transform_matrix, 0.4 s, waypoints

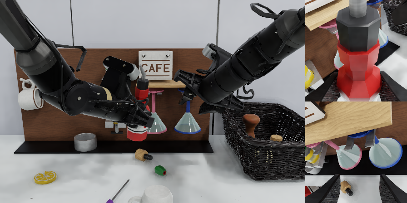R 506 -77 148, 70 38 -60, 7 -88 -47, 47. L 478 48 137, 76 -51 -41, -61 -77 -18, 44. Camera -185 29 355, 96 -2 -28, -2 -100 0
right matrix: 0.710 0.072 0.701 0.506 -0.289 -0.877 0.383 -0.077 0.642 -0.474 -0.602 0.148; gripper: 0.047
left matrix: 0.227 -0.614 0.756 0.478 -0.386 -0.770 -0.509 0.048 0.894 -0.176 -0.411 0.137; gripper: 0.044

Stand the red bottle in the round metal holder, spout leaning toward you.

right matrix: 0.620 0.548 0.562 0.498 0.238 -0.813 0.532 -0.026 0.748 -0.196 -0.634 0.102; gripper: 0.046
left matrix: 0.335 -0.418 0.844 0.496 -0.307 -0.896 -0.322 0.112 0.891 -0.152 -0.428 0.156; gripper: 0.032
